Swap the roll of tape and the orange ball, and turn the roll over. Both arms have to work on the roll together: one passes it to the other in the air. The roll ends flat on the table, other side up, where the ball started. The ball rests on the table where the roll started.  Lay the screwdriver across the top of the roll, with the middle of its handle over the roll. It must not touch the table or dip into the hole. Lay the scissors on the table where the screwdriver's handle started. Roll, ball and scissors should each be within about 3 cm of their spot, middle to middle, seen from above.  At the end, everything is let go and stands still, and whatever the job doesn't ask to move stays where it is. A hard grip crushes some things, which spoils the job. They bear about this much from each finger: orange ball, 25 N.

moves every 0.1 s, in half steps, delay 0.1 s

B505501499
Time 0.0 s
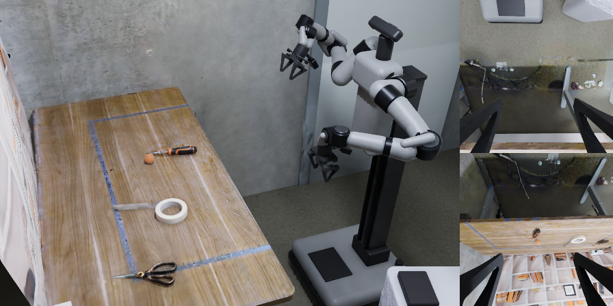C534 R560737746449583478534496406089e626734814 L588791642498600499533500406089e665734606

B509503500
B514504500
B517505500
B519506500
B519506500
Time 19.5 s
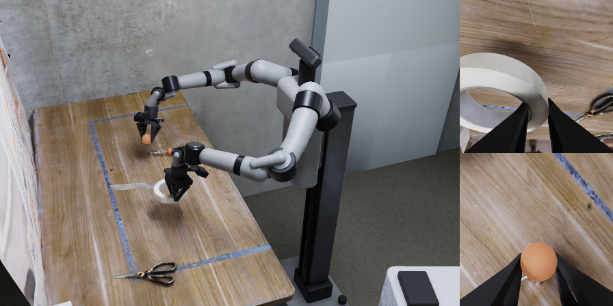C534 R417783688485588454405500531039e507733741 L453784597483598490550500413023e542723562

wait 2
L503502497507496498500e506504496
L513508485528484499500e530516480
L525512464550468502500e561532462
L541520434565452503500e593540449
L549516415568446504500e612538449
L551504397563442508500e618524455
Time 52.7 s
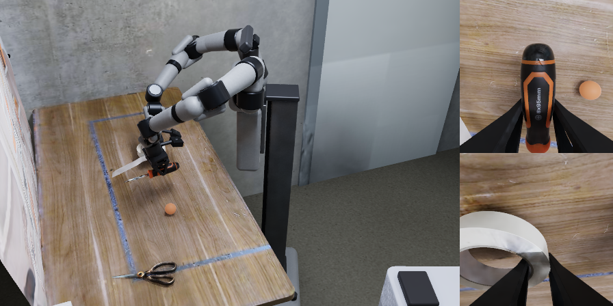C534 R422796678484598492531497405023e463709754 L438783636519598511546501411034e489682598

R496498502504498504490
R496500506
R498502504
R498500504
R498500506
R498502506
hold
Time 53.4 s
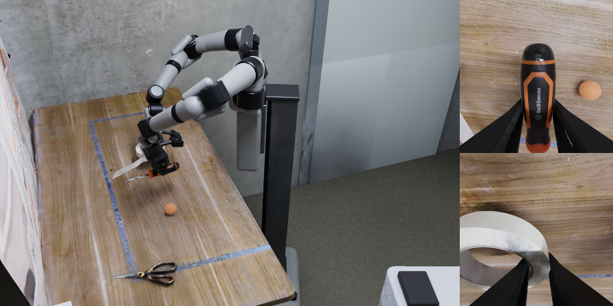C534 R421795678482598493532499405023e463708752 L438783636519598511546501411034e489682598

hold
hold
R500512502
R500522502
R498540504
R500552502498502500490
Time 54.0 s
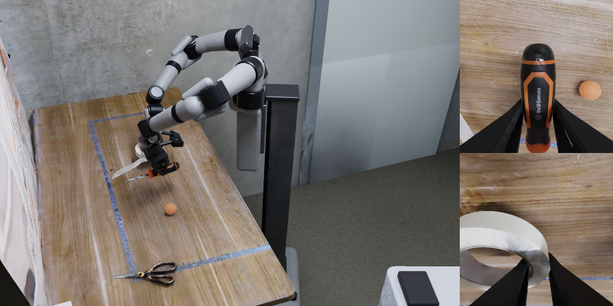C534 R420799680481598496532502405023e462709752 L438783636519598511546501411034e489682598

R504548496
R505542492
R501528492
R501520492
R501514492
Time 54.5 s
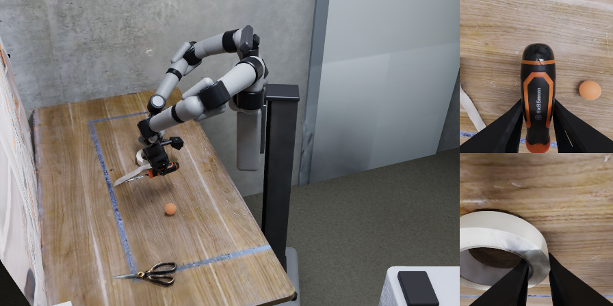C534 R421807680481598496531502405023e462715752 L438783636519598511546501411034e489682598

R501512492
R502510494
R502508494
R502508494498500498523
R502508494498502498523
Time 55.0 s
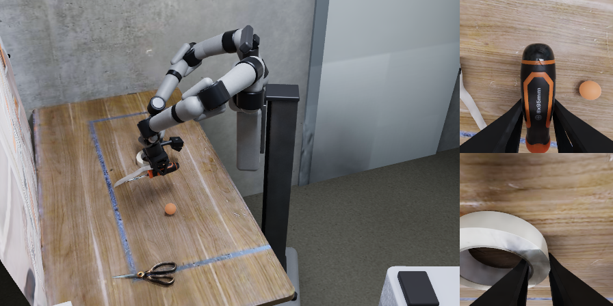C534 R420809680480598495531502405024e462716751 L438783636519598511546501411034e489682598

R504508496498502498520
R504504496
R504504496
R504502496
R502502496
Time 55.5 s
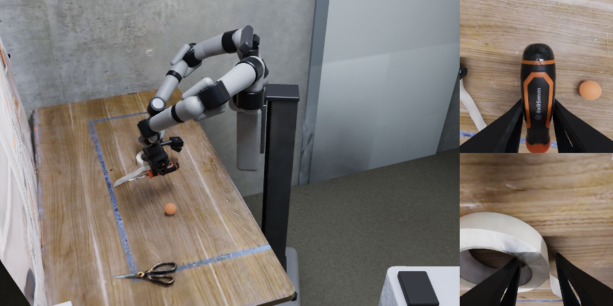C534 R421809680481598495531501405043e462715751 L438783636519598511546501411034e489682598

R502484498
R502466498
R500436500500500500513
R496416502500500502514
R490404505502500504532
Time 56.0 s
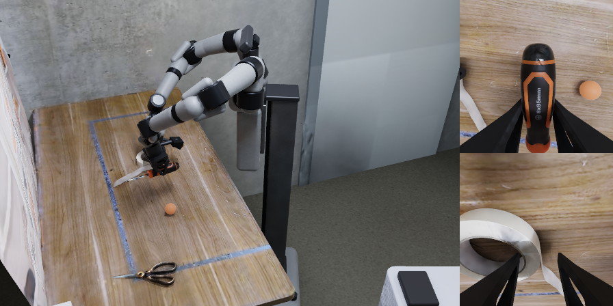C534 R421800678482598493531499405055e462711752 L438783636519598511546501411034e489682598

R494406506502500502525
R496426506502498502524
R496446506502500502512
R498474506502500500507
R502488504
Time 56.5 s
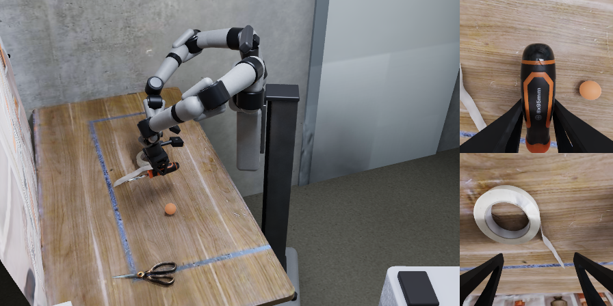C534 R421786678481598493531499405089e464702754 L438783636519598511546501411034e489682598

R500492504
R498494504
R500492502
R500492502
R500494502
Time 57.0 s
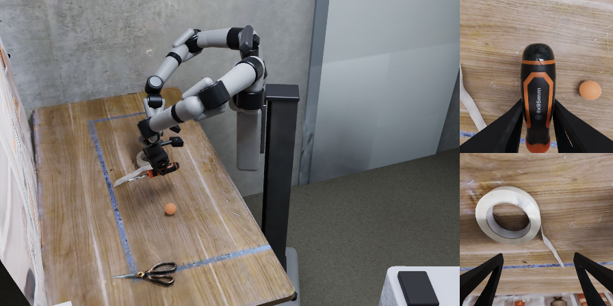C534 R421785679482598493531499405089e464702754 L438783636519598511546501411034e489682598

hold
hold
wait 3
R432488555507520514500e509494513
R304450697521564543500e530484548
R325456681519558537500e527486544
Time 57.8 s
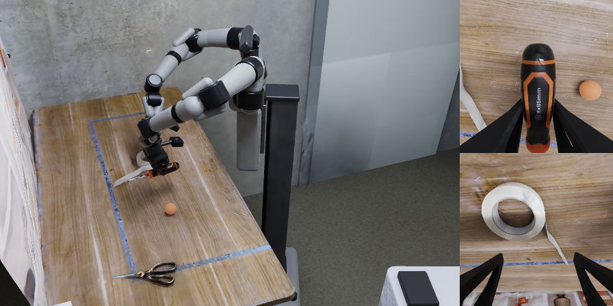C534 R407781689471596501518506402089e466700757 L438783636519598511547501412034e489682598

R321432775525576542500e540482555
R380438745522562535500e535486544
R415450679516546527500e524490530
R481488568506516506500
R503508484
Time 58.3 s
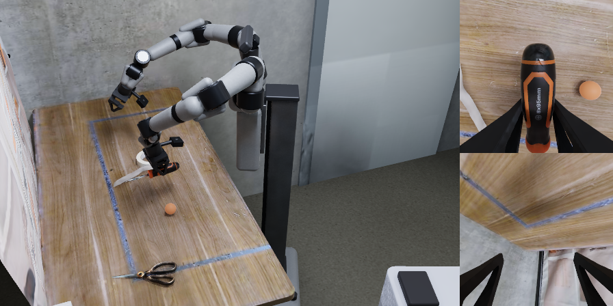C534 R380767739455583533469520407089e473696766 L438784636519598511546501411034e489682598

R503508482
R502508496
R502508498
R502506500
R502504500
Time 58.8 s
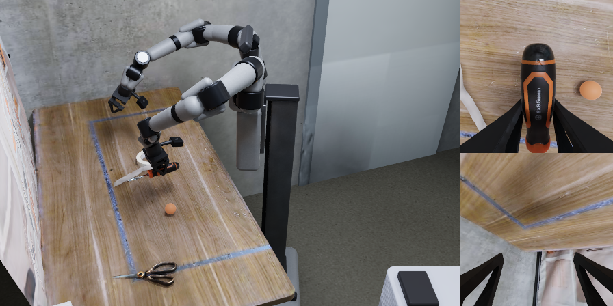C534 R380768736456584531471520406089e473697766 L438784636519598511546501411034e488682598

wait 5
L491502509e490502505
L469506536498494502490e469506514
L437510575496490504490e440514530
L418514612498486504490e415524548
L422520642500482500490e404534563
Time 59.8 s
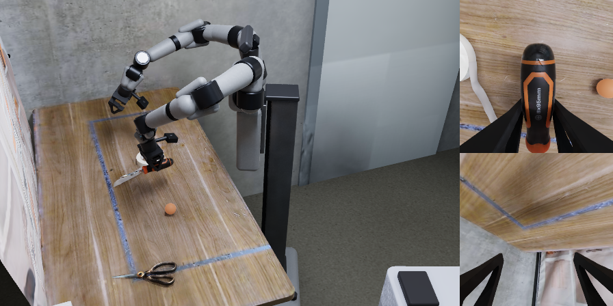C534 R380768736456584531472520406089e472697766 L427784649514598512552502415034e480685604

L439524661500480496490e405540573
L459522667501482492490e415542578
L481518654503484490490e431540575
L496514623501486490490e450534562
L503508576499492492490e471522540
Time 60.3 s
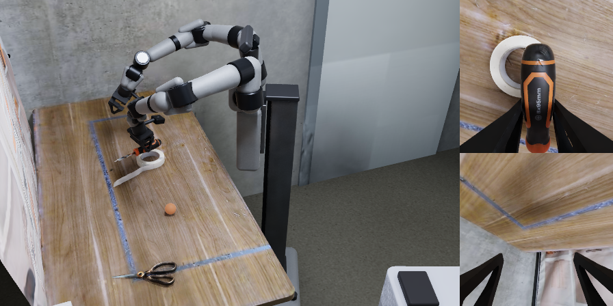C534 R380768736456584531472520406089e472697766 L418788683516597516564502423034e463692618

L502504530e487510517
L496502502
L493502492
L496502494
L496500494
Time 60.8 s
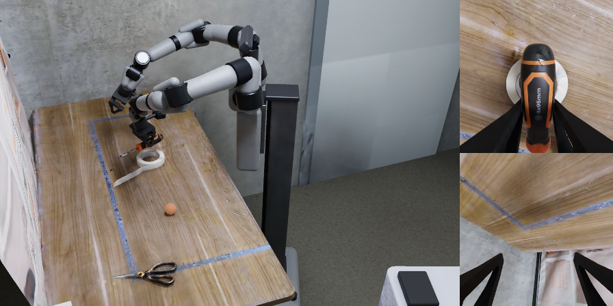C534 R380768736456584531471520406089e473697766 L418789691518597516565500424034e459695622

L496500494
L496500496
hold
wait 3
L500520502
L502538504
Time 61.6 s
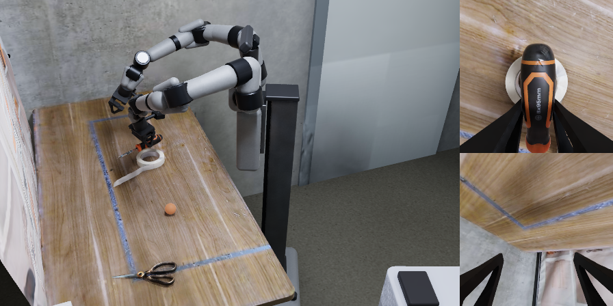C534 R380768736456584531471520406089e473697766 L418789690519597516566500425034e459696623

L504556504
L505562508
L502546506
L504528504
L502514504
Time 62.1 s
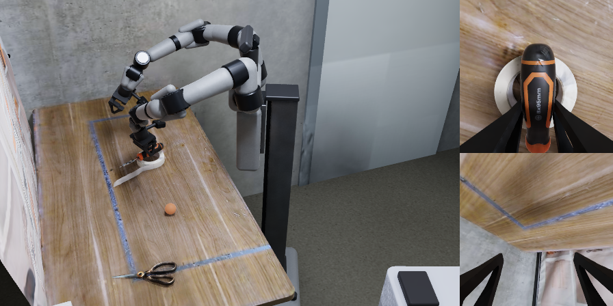C534 R380768736456584531471520406089e473697766 L419801690521597516567498425035e456702624

L496510504
L498510502
L500510504
L500506504502500502526
L500504504502500502526
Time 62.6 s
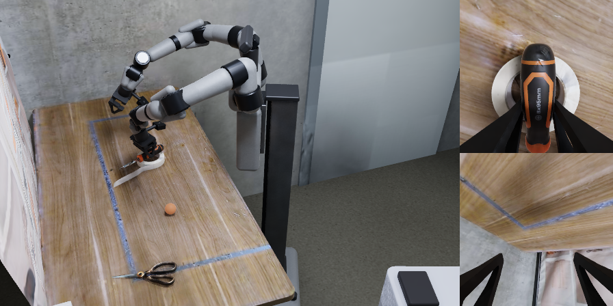C534 R380768736456584531471520406089e473697766 L418802691519597516567499426035e456703624

L500506502502500502524
L502504502500500502507
L502504500
hold
hold
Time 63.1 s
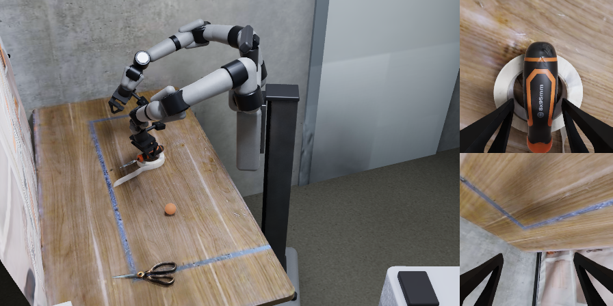C534 R380768736456584531471520406089e473697766 L417802691518597517567500426059e456702624

L502484502
L502464502
L502438500
L495420492
L494408494500498500509
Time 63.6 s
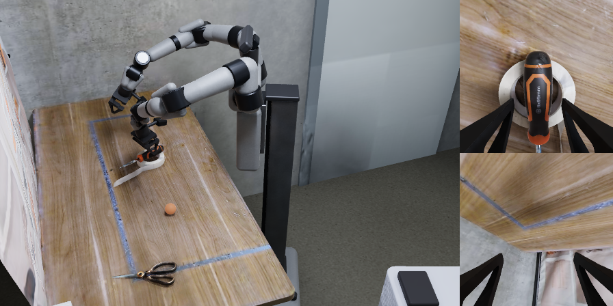C534 R380768736456584531471520406089e473697766 L419793692519597517566500425059e458698623

L494404496500500500509
L498426494498500500508
L498446496
L504474498
L504490498
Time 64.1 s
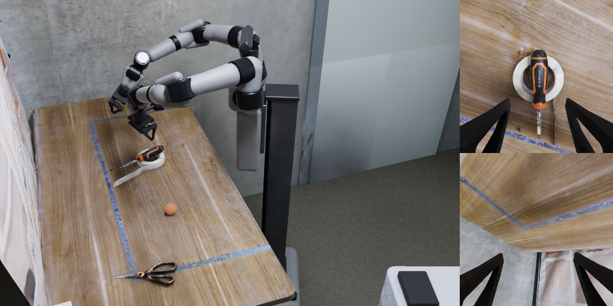C534 R380768736456584531471520406089e473697766 L418778691518597516566500425069e461689621

L502494498
L502494498
L502494498
L500496498
hold
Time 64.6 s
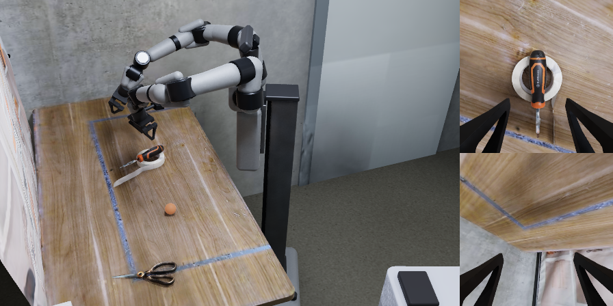C534 R380768736456584531471520406089e473697766 L418778691518597516567500425069e462689621

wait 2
L498500494502496498500e502500494
L488506475508482495500e507504481
L474514444513464491500e515508463
L459522411517444489500e524514446
L449538371519426485500e533520433
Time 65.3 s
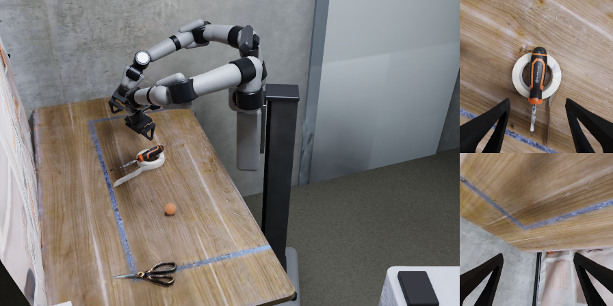C534 R380768736456584531471520406089e473697766 L414778684519594529580502440069e466690615

L446546336521412482500e545522427
L447550299521400484500e556520422
L461554266517390487500e567516423
L481558235513386489500e577514428
L509556209507382489500e583510434
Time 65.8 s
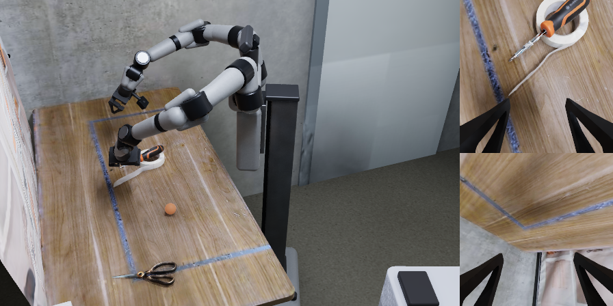C534 R380768736456584531471520406089e473697766 L403787637493584554598495521069e478693599

L541550190501382492500e586504444
L542534302498428494500e554500470
L562528307494432494500e552496476
L583518290494420496500e561494478
L628510229486404495500e577488477
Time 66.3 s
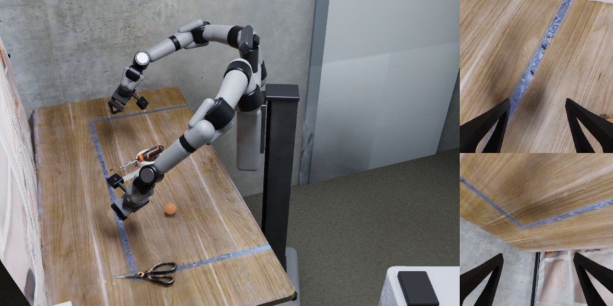C534 R380768735456584531472520406089e472697765 L412793583460584537556490582069e495693589

L603512314485438493500e551490486
L598504358490450495500e540490493
L589496375492450499500e534492496
L607490363488450497500e538488497
L585492400488466495500e528490498
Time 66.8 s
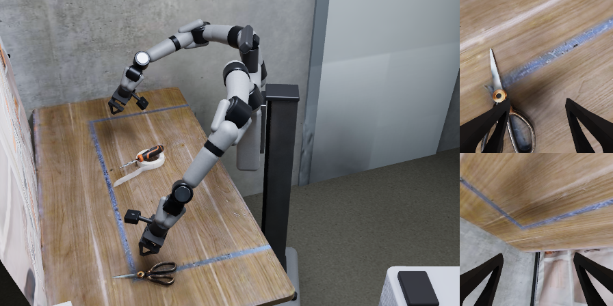C534 R380768735456584531472520406089e472697765 L438792541451587506508498600069e506691586

L537500461494486496500e510496499
L511508491
L504508500
L504506498
L504506498
L502506500
L502506500
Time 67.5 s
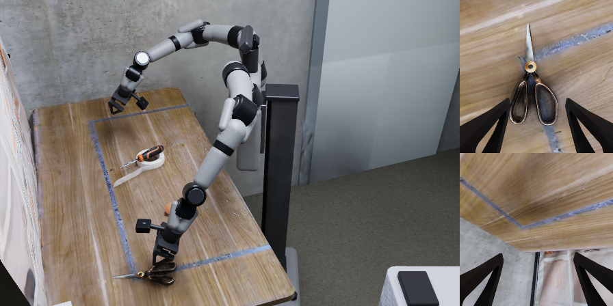C534 R380768734456584531472520406089e472697765 L443792536451587501501500600069e509689586

L502504500
L504502498
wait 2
L492516495500498500500
L481528491500496500500
L465548488500494500500
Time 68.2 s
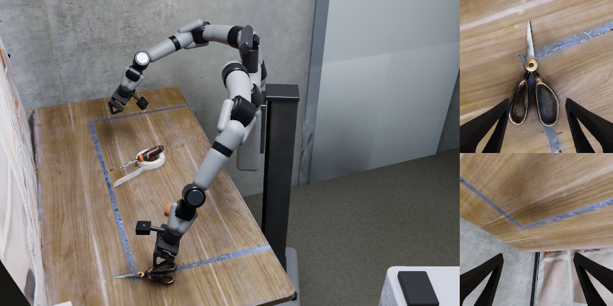C534 R380768734456584531472520406089e472697765 L443796535453589500499500600069e506692586

L449552487500496502500
L466538494
L478534502
L476532496
L478528496
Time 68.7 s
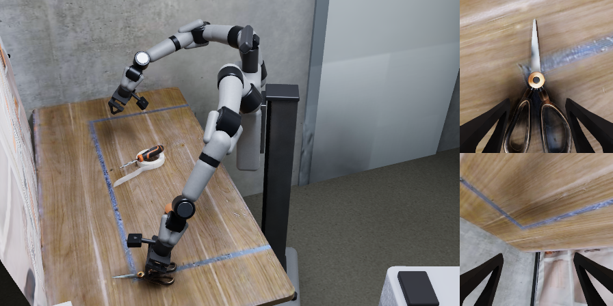C534 R380768735456584531472520406089e472697765 L436804532454589498497501600069e497700585

L481524509
L486510505
L490502497
L490502499
L490502501
